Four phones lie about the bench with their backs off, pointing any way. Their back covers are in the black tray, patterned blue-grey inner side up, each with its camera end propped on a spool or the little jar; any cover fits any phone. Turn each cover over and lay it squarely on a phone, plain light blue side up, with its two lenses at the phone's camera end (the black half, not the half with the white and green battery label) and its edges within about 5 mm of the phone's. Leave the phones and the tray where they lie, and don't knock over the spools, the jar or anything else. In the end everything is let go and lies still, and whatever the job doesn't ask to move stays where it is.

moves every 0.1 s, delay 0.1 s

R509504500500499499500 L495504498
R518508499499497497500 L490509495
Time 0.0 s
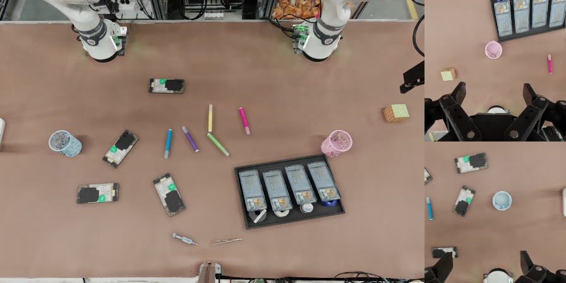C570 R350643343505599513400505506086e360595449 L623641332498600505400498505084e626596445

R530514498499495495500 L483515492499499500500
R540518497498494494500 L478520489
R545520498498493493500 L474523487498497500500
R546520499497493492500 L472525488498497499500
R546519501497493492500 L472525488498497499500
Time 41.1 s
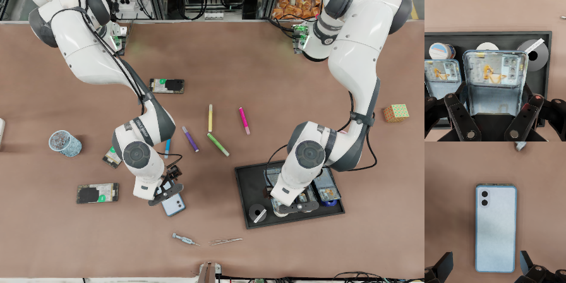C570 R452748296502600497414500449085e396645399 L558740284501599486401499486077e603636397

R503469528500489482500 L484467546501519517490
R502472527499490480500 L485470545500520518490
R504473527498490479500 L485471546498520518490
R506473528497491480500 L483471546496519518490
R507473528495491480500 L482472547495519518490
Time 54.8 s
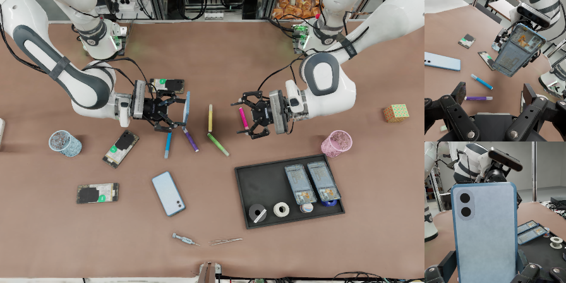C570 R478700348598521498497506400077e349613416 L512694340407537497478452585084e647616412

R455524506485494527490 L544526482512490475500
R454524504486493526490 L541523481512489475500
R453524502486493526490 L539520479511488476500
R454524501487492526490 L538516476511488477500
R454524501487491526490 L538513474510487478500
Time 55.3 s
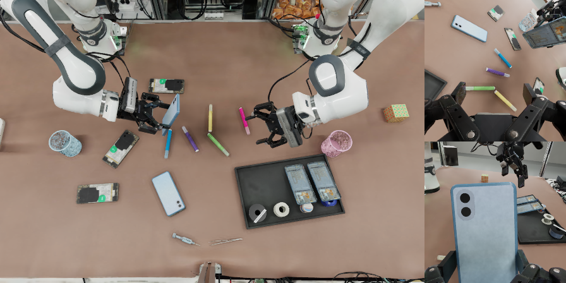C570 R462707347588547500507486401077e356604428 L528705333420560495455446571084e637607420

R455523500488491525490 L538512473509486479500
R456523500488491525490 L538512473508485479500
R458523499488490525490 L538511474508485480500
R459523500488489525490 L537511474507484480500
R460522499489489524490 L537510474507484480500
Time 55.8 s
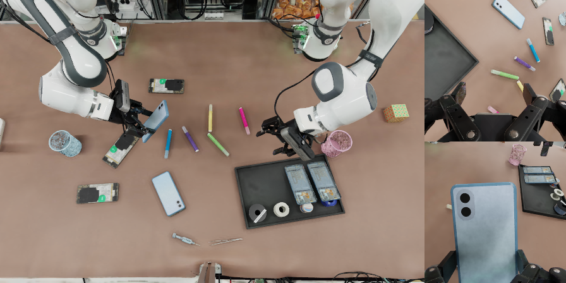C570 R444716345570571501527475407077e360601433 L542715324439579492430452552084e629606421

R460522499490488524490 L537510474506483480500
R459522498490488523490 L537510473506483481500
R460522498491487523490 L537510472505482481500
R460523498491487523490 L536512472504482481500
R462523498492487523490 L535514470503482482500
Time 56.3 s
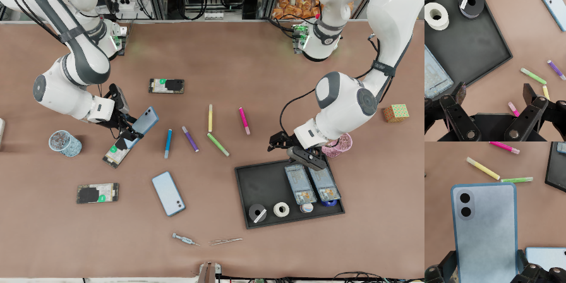C570 R428725343548588501549475417077e361601433 L556722316461592490411466531084e624608418

R464524498492486522490 L533516469503482482500
R465525497494485522490 L532519468502481482500
R467526497495485521490 L532520466501481482500
R469529496496485520490 L532521466500481482500
R472531496497484519490 L532521466499481482500
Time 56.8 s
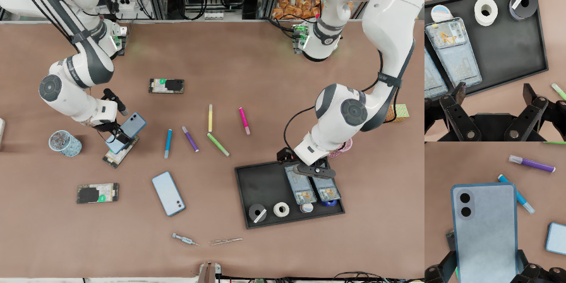C570 R412733341519598500570486430077e361602432 L568731308483598488402484509084e619612414

R474533495499484516490 L532521465498481485500
R476534494500484513490 L531521465498481489500
R478536493501488508490 L530523466498486492500
R481537493501493504490 L529523467498491494500
R489529494501496502490 L523515472497494495500
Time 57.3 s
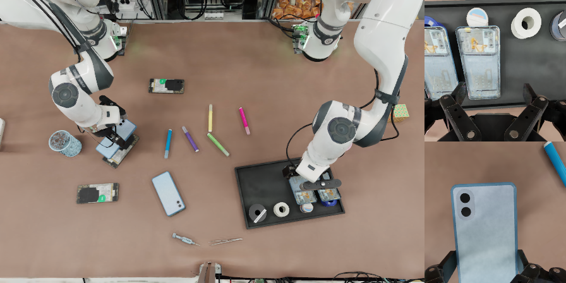C570 R399744340501600500583499444077e360605426 L578743301497599488401496488084e615619407

R495528494500497500490 L517513475497496495500
R500526495499497500490 L512510477496498496500
R502524496499497500490 L511509478496498496500
R503520497 L510505480495499496500
R505518497 L509504481495499496500
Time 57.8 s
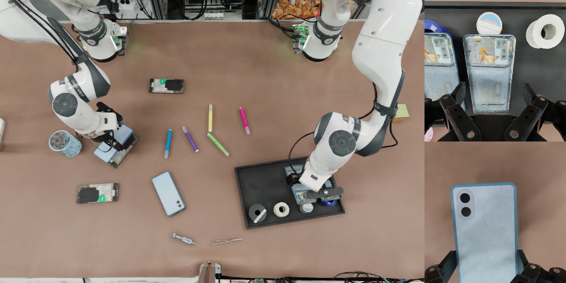C570 R393753339500600501584501445077e358609420 L582751297499599490401497485084e615625401

R506516497 L508503482495499496500
R507516497 L507502483496499496500
R508515498 L507501484496499496500
R508513498 L507498484496499496500
R508510498 L507496484496499496500
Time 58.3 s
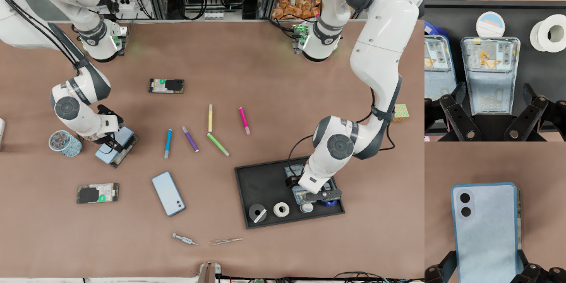C570 R393757339500600501584501446077e357611417 L583755296498599489401497485084e614628400

R507508498 L507494485496499496500
R507507498 L507493485495499496500
R507507498 L507493485495499496500
R507507499 L507493486496499496500
R505506499 L506495489497499497500
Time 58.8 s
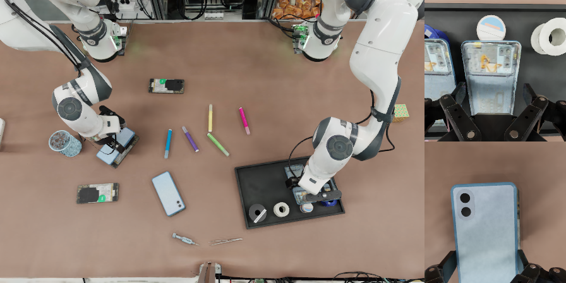C570 R394759338500600501584501446077e358612416 L584756294499599488401498485084e614628399

R502505499 L503497492498499498500
R501504499 L500500496
R501503499 L500502498
R501503499 L500503499
R502503499 L500503499
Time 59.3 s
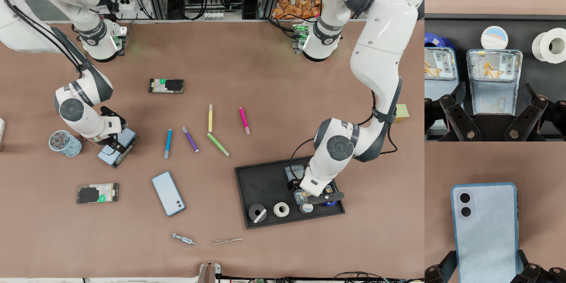C570 R394760338500600501584500446077e358613415 L585755292501599486401499484084e614629399

R502504499 L500502499
R502504500 L500502499
R501503500 L500501498
R500502500 L500501498
L500501498
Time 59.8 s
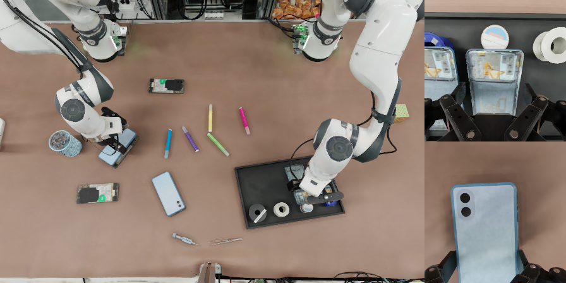C570 R395761338500600500584500446077e358613414 L585756292501599486401499484084e614629398

hold
hold
hold
hold
hold
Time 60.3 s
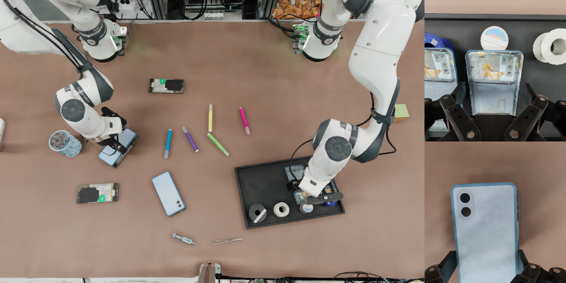C570 R395761338500600500584500447077e358613414 L585756292502599486401499484084e614629398

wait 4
R502503498 L499501500
R504505496500500502490
R505507495
R505508495
R503506497 L499501500
R500504498
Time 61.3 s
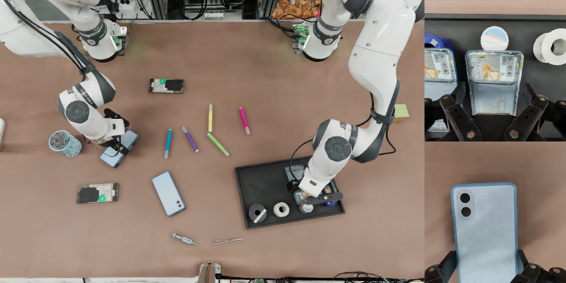C570 R396763337498600500585501447077e359615412 L585756292502599486401499484084e614630398

R499502499 L499501500
R498501500 L500502500
R499501500
hold
R500501500 L500502500
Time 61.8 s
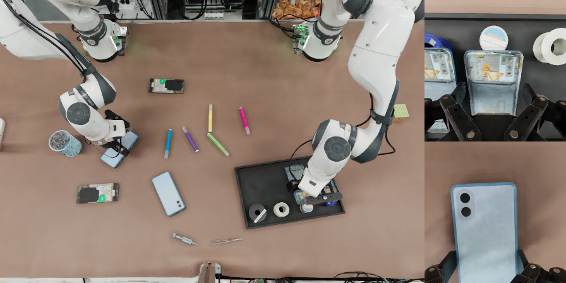C570 R396764336498600500584501447077e359616411 L584757292502599486401499484084e613630398

R500502500
R500502500 L500502499
R499502500
R499502500
R500502500 L501502500
hold
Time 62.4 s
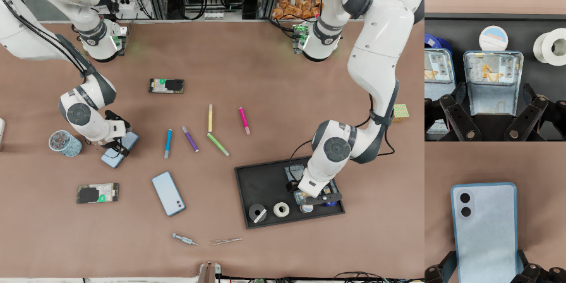C570 R396765336498600500584502447077e359616411 L584757291502599486401499484084e613630398

R501502500 L501502500
hold
R500502500 L501502500
hold
L501501499
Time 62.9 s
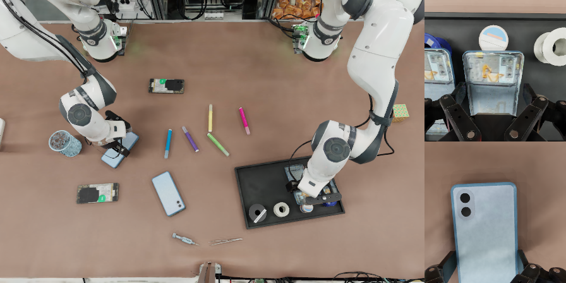C570 R396765337498600500584502447077e359617410 L584758292502599486401499484084e613631398

L501501499
L501502499
L500503500
L500503500
L500504500
L500504499
L500504499
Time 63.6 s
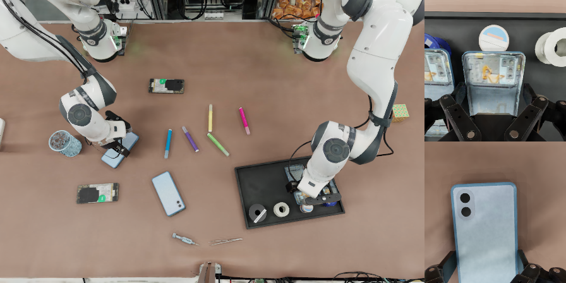C570 R396766336498600500584502447077e359617410 L584759291502599486401499484084e613631397

L500503499
L500501499500500499466
L500498500500500499466
L500497500500500500467
L500498501500500500473
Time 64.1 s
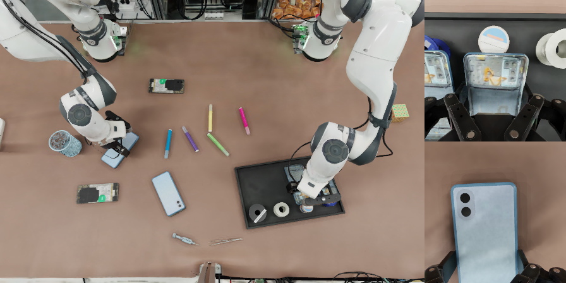C570 R396766336498600500584502447077e359617410 L584760291502599485401500484078e613632397

L501498502500500500473
L501498502500500500473
L500498502
L500498502
L500498502
L500498502
L500498502
L500498502
L501498502
L501498502
L501498502
L501498502
L501499502
L501499503
L500500503
L500500503
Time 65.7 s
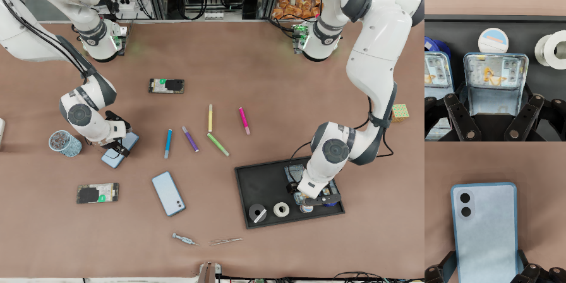C570 R396766336498600500584502447077e359617410 L584759290502599485401499484078e613632397

L500500503
L500500502
hold
hold
hold
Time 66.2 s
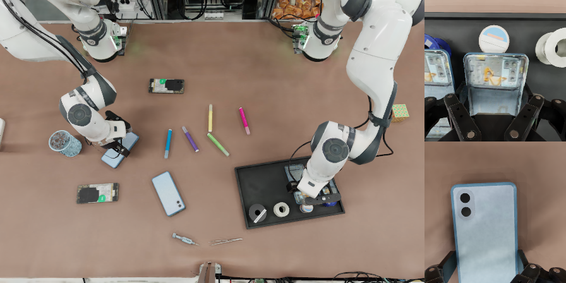C570 R396766336498600500584502447077e359617410 L585759291502599485401500484078e613631397

hold
R500499500501500501514 L500489500
R500499500501500501508 L500477500
R500499500501500501508 L500463500
R499499500501500501505 L500454503
L499460505
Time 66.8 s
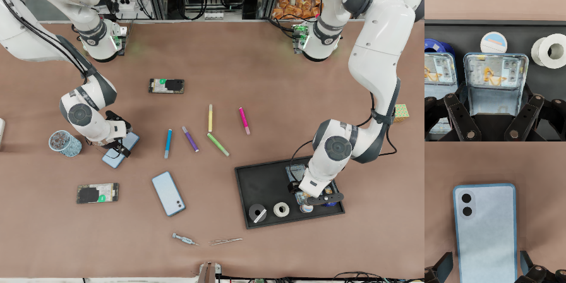C570 R396766337498600500585502447085e359617410 L585753290502599484401500484078e613629399

L492461509
L484463513
L483472513503501501490
R500485500 L476473515504502508490
R501471500 L472473516504503514490
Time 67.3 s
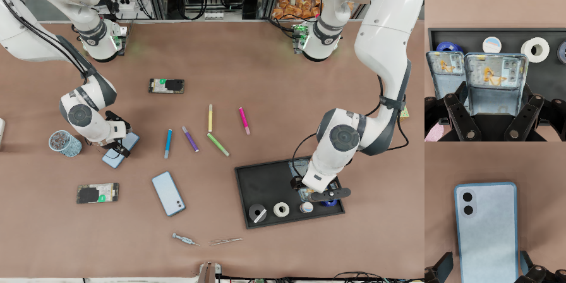C570 R396765336497600501584503447085e359616411 L582738291503598483401501484078e614621405

R505457498500504499500 L470473517505504518490
R508445498500508499500 L471473517505506520490
R511448497500515499500 L472474517504506520490
R513455496500521499500 L471475517504507521490
R517466495500525498500 L469476517503507521490
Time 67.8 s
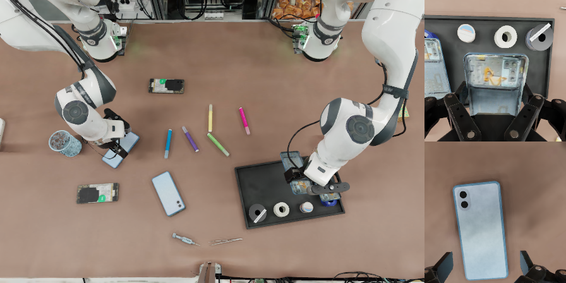C570 R398752333496600500579503439085e361612415 L571728296484598487403482487078e617616409

R521474493500526498500 L468476516503507521490
R524480490500527498500 L467476514502506521490
R526483488500527498500 L467476513502506521490
R526487486500527497500 L466476513501506521490
R527490484501527497500 L466475513501506521490
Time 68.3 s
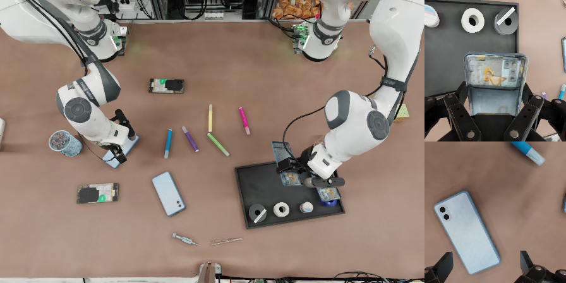C570 R405743328495600499555502417085e364611417 L559721302461592492409460492078e622614411

R528495482501528496500 L466475513501506521490
R529499481501528496500 L466474512501506522490
R530502480501528496500 L466474512501506522490
R531504480502528496500 L466473511500506522490
R531504480502527496500 L466473509500505522490
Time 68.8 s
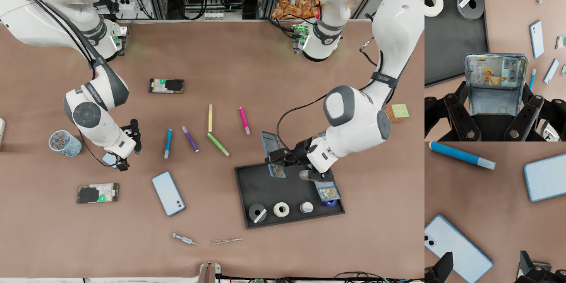C570 R413740322495600498526499403085e368613415 L548716308443582497418443495078e625613412

R531505479502527496500 L464474508500505523490
R531506479501527495500 L463474506500505524490
R531507479501528495500 L463474504500505525490
R530508479502528496500 L463474502499505525490
R530508479502528496500 L463473501499504525490
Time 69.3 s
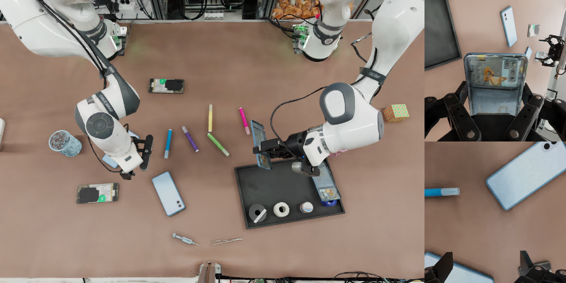C570 R423741315496600498491498400085e374619409 L536710315426568502432427497078e628613412

R531509479502527496500 L462472500499504526490
R531510479501527496500 L462471500499503526490
R530512479501527496500 L462470499499503527490
R530513479502527495500 L463468497499503527490
R529515479502527495500 L464467495499502527490
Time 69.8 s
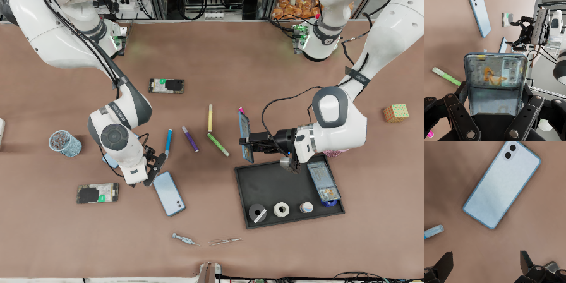C570 R433744307496600498454496411085e381628404 L521706322413548508452412499078e632618407

R529516479502527495500 L464465492498502528490
R528518479501528496500 L463463489498501529490
R528519479501528496500 L463462486498500529490
R527521480501527496500 L463462483499499530490
R526522481502526496500 L465463481499499529490
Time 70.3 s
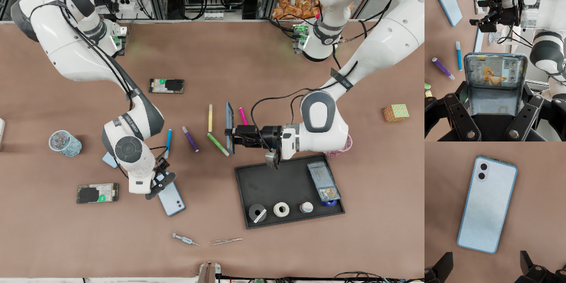C570 R442749300496600498426496433085e388639399 L507703329405527514472404499078e634626401

R520517485502519496500 L475467477498498524490
R516519487502514495500 L478469473498497521490
R513520489501510495500 L481470471498496518490
R511520491501509496500 L482469472498495517490
R509515493502506496500 L487470472498495514490
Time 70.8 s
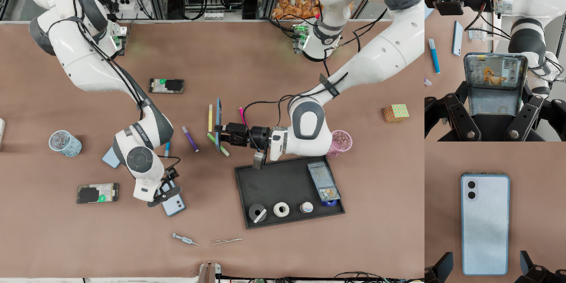C570 R447756296497600498414496450085e393649396 L497701331402511518488401498078e634635394

R508514495502504496500 L489471472498495512490
R507512497502502496500 L492472471497495511490
R505512498502502496500 L492473471497495511490
R504511499502502496500 L493474471498494510490
R504509499501502496500 L495475471498494510490
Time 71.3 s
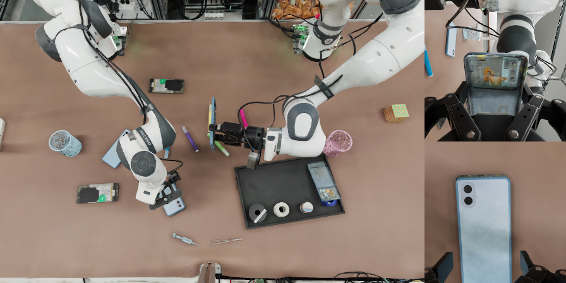C570 R448761295497600499412497453085e394654395 L493700332402508519491400498078e632637393

R504506499501501496500 L496476471498494510490
R505505498501501496500 L498477470498494509490
R505504498501501496500 L498477470498494509490
R505504498501501496500 L498477470498494509490
R504505498501501496500 L498477471498494509490
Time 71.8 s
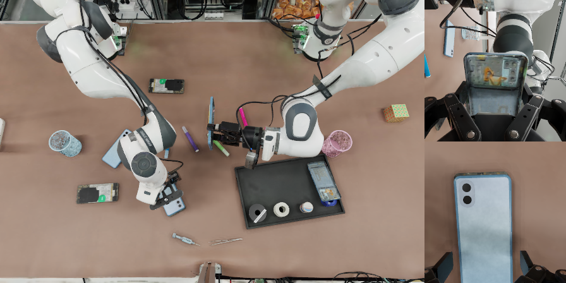C570 R448762295497600499412497453085e395655395 L492699332402508519492400498078e631638393

R504505498501501496500 L498478471498494509490
R503505497500501497500 L498478471498494509490
R503504497 L498478470498494509490
R503503497 L498478470498494509490
R503502498 L499481473498495508490
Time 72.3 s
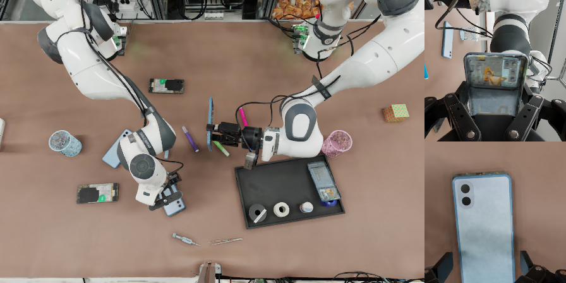C570 R449763295499600500411499455085e395656395 L491698331402506518493400498078e631638392

R502502498 L498483478498495507490
R502502498 L498483480498496507490
R501502498 L499486483499496505490
R501502498 L499489486499497504490
R501502498 L499490488499497504490
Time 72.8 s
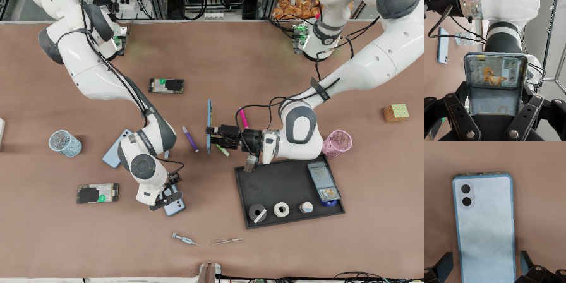C570 R449764295499600500411499455085e395657395 L490696327401503516497400499078e631640391

R502502498 L499490488499497503490
R502501498 L499490488499497503490
L500491488499497503490
L500491488499497503490
L500493489499498503490
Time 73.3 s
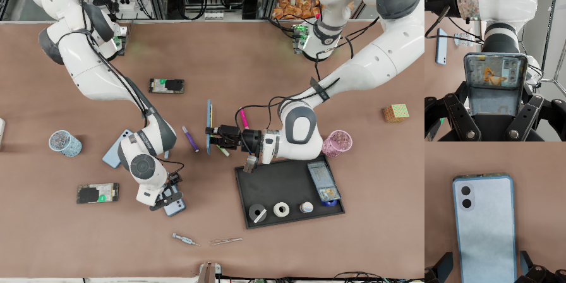C570 R449764295499600500411499455085e395657395 L490695327401502515497400499078e631640391

L501495493
L501498496
hold
hold
hold
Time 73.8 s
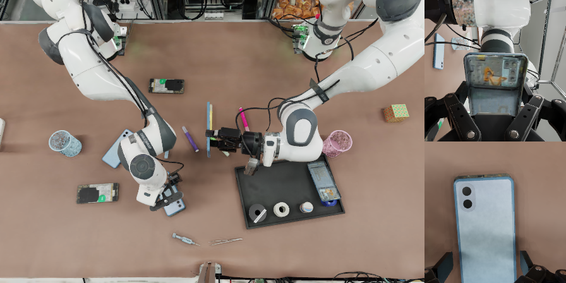C570 R449764295500600499411500454085e395657395 L490694324401500513500400500078e631641391

L501499501
L501499501
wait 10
R500501501 L501499502
L501499502
R500501500 L501499502
R500501500
R501501500
R501502500
hold
R501502500
hold
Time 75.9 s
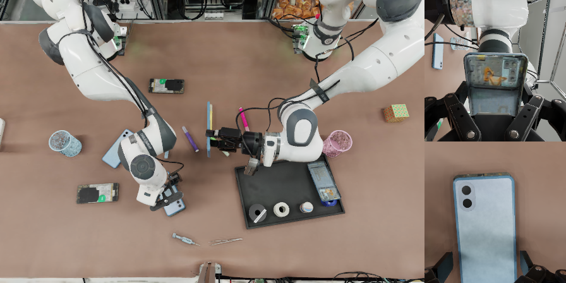C570 R449765295500600500411500454085e395658395 L490693324401499513501400500078e631642391

R501502499
hold
R501502499
hold
R501501499
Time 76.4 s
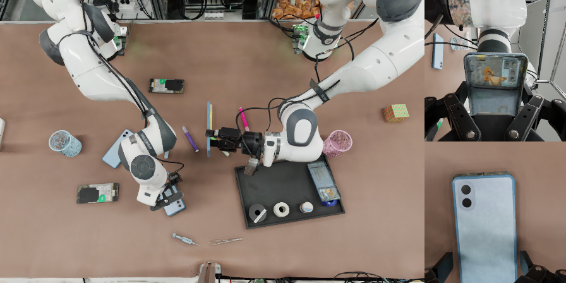C570 R449766295500600500411500454085e395658395 L490693324401499513501400500078e631642391

R501501499
R501501499
R501502499
R501503499
R500503499
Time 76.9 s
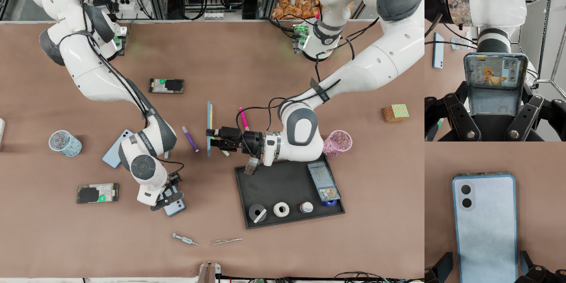C570 R449766295500600500411500454085e395658394 L490693325401500514500400500078e631641391

R500503499
R500503498
R500502498
R500501498
R500500498
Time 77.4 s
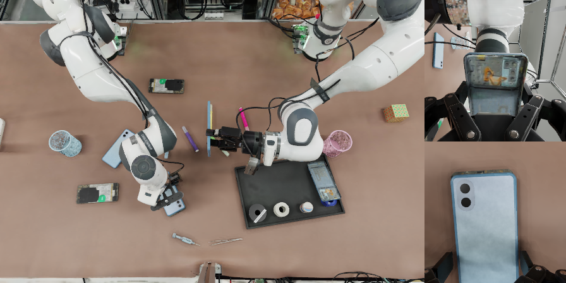C570 R449767295500600500411500454085e395659394 L490693325401500514500400500078e631641391

R501500498
hold
hold
hold
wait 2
R499500500501500500490
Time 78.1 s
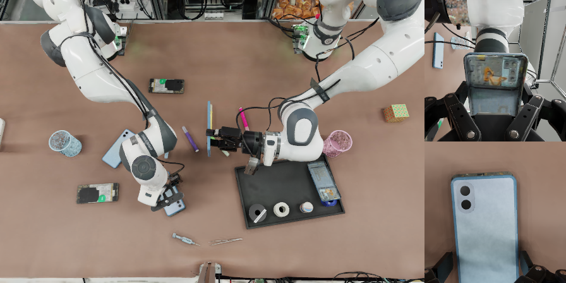C570 R450767295500600499411500454085e395659394 L490693325401500514500400500078e631641391

R499499501501500500490
R499499501501500500490
R499500502
R499500502
R499500502
R499500502
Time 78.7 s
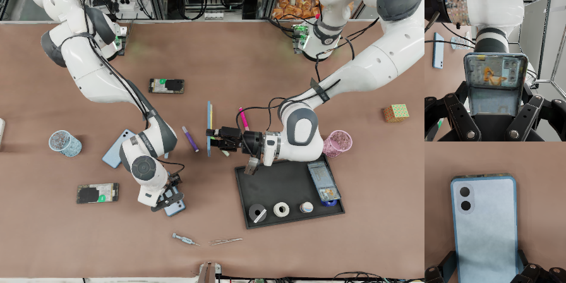C570 R450767294500600499411500454077e395660394 L490693325401500514500400500078e631641391

R499500502
R499500502
hold
R499500501500499500474
R499500501500499500474
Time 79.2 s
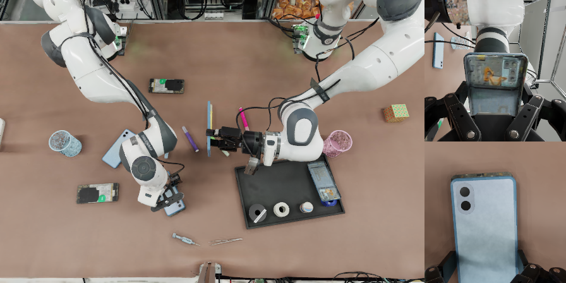C570 R450767294500600500411500454077e395660394 L490693325401500514500400500078e631641391

R499500501500500500474
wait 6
R500500500
hold
R501499499
R501499498500499500490
R502499498
R502499497
R503499497
R503498496
R503498496
R503498496
R503499496
R504499496
R504499496
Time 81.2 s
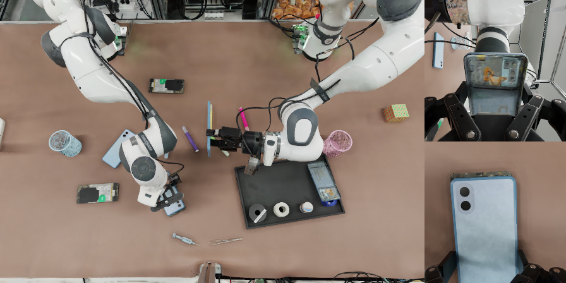C570 R449767294500600500411500454077e395660394 L490693325401500514500400500078e631641391

R504500496
R503500497
R502501499
hold
hold
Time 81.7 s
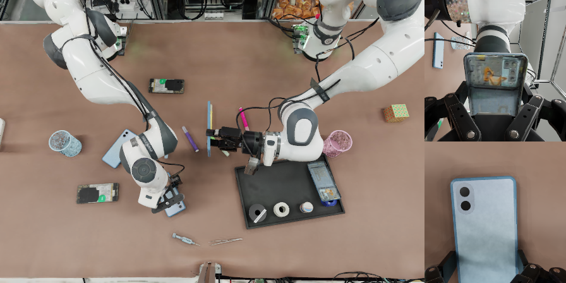C570 R450767293500600500412500453077e395662394 L490693325401500514500400500077e631641391

hold
hold
hold
R498499500
R498499500
R498499500
R498499500
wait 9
R500499501500500500514
R500499501500500500508
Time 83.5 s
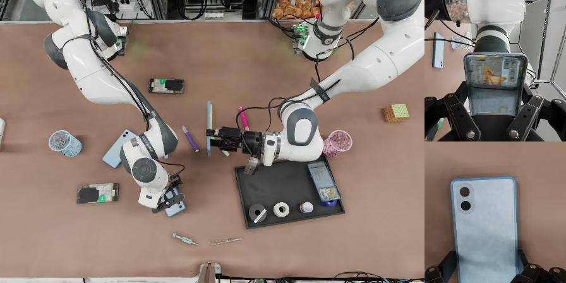C570 R450767293500600500412500453077e396662394 L490693325401500514500400500077e631641391

R500499501500500500508
R500500501500500500505
R499500502
hold
R500486501
